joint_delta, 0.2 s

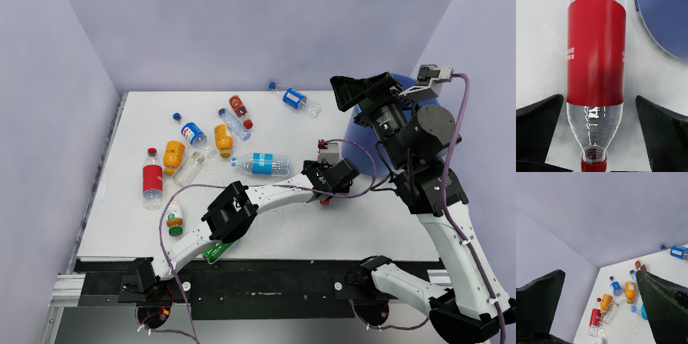R joints 24 57 81 -16 8 41, 296 -174 494, 95 28 14, 29 -68 -67, 91. L joints -65 148 129 -33 -33 -48, 335 -218 33, 72 -22 -66, -15 -97 17, 91. Camera -174 15 951, 51 0 -86, -1 -100 0

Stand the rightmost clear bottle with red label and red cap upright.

L510514521502510512500
